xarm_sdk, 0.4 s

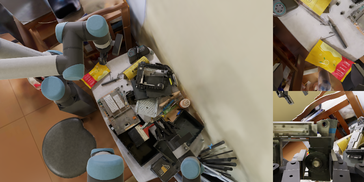R 406 -116 229, -14 98 -15, 86 5 -51, 28. L 330 293 298, -1 -1 -100, -64 -77 1, 85. Camera 281 -114 1318, 9 17 -98, 89 -46 0
right.set_servo_cartesian([405.9, -115.8, 229.4, -106.7, -57.7, 22.5])
right.set_gripper_position(277)
left.set_servo_cartesian([330.3, 292.6, 297.5, 179.4, 0.2, -40.0])
left.set_gripper_position(850)

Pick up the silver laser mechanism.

right.set_servo_cartesian([401.4, -139.0, 248.6, -89.7, -59.9, 9.1])
right.set_gripper_position(0)
left.set_servo_cartesian([330.2, 292.6, 297.4, 179.4, 0.2, -40.0])
